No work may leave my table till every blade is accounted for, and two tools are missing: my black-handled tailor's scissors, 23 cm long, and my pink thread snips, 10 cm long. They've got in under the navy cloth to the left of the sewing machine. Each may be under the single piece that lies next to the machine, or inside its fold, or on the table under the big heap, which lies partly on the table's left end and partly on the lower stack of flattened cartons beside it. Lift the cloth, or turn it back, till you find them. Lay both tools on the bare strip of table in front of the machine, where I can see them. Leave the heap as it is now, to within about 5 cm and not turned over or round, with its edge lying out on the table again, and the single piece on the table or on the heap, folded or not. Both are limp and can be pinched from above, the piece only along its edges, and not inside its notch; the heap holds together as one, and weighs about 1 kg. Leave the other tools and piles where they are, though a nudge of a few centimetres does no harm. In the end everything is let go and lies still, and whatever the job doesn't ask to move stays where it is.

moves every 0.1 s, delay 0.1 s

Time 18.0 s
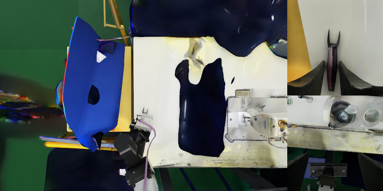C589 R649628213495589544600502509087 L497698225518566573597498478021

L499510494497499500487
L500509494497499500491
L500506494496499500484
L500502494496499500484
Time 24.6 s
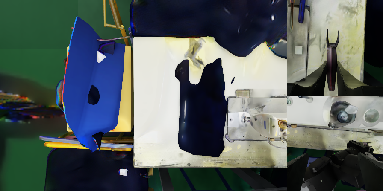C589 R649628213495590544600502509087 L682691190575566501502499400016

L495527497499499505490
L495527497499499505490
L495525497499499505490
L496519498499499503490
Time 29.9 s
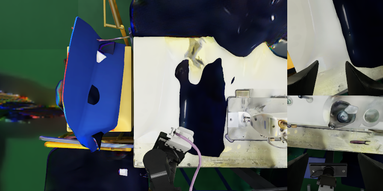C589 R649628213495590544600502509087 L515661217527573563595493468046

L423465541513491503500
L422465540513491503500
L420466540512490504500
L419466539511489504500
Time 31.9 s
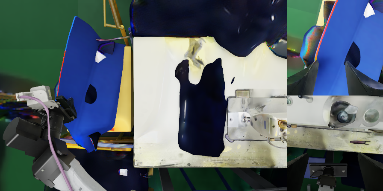C589 R649628213495590544600502509087 L428661245486563577598495521046

L494488500503500503500
L496490500502500503500
L497493500
L497494500
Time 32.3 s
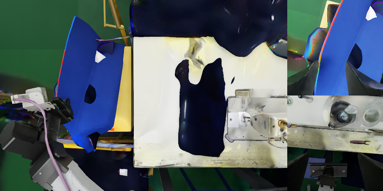C589 R649628213495590544600502509087 L427660246485561578598496522046

L498494500
L501497500
L507500502
L509500504
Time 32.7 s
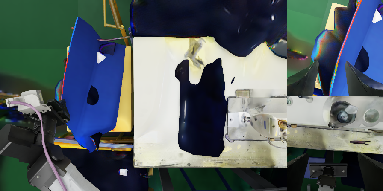C589 R649628213495590544600502509087 L423658244482560578597499524046

L508500504
L507500502
L506500502
L506500502
L505500502
L504500501
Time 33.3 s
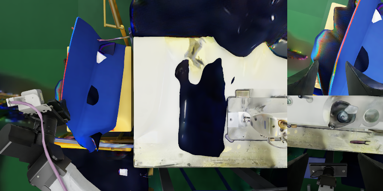C589 R649628213495590544600502509087 L424659244482560578597499523046

L503499501
hold
hold
L506499499498500499500
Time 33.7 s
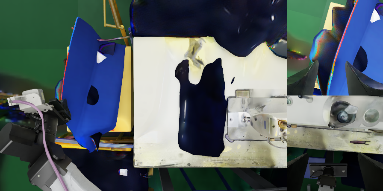C589 R649628213495590544600502509087 L425659245483560578597498522046

L511500498496500499500
L509498499
L503495499
L499494497
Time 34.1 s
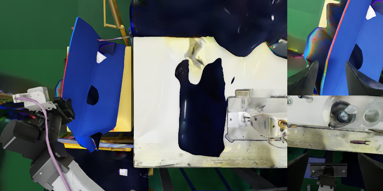C589 R649628213495590544600502509087 L428660246486563577598496521046

L496494495499498502500
L496494495499498502500
L496493496500498502500
L495493497500498503500
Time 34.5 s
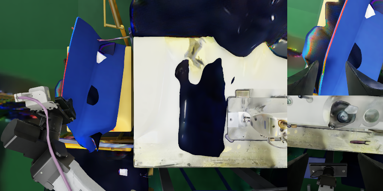C589 R649628213495590544600502509087 L429660245487564576598496521046

L496493497
L497496498
L498499499
L499502500
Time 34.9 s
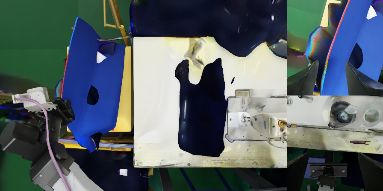C589 R649628213495590544600502509087 L428658244484563576597498522046

L499502501
L500502501
L500502501
L500502501
L500502500
L500502500
L500503500
L500503500
L500514500
L500525500
L503534498
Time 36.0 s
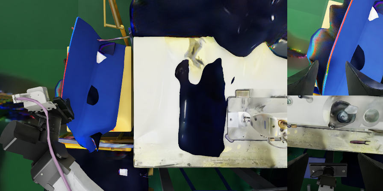C589 R649628213495590544600502509087 L427662245483562576597499522046

L504533497
L503517497
L503502498
L518482497500504500494
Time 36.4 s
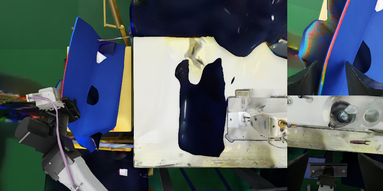C589 R649628213495590544600502509087 L428672244484564575597498522046

L536473495499507500494
L550468493498510501488
L557467494498512501491
L562474495497513503495
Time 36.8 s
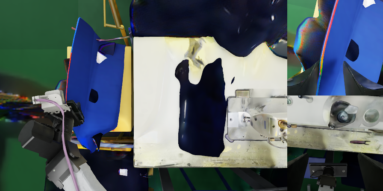C589 R649628213495590544600502509087 L439664241488566574599499516033

L564480497496514506500
L565489496496515510500
L564496494495515513500
L561504492495514517500
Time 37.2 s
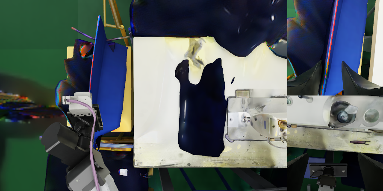C589 R649628213495590544600502509087 L460658239493569572600509501033

L556509490495512521500
L551515487495507524500
L545518487495502526500
L540521486495497527500
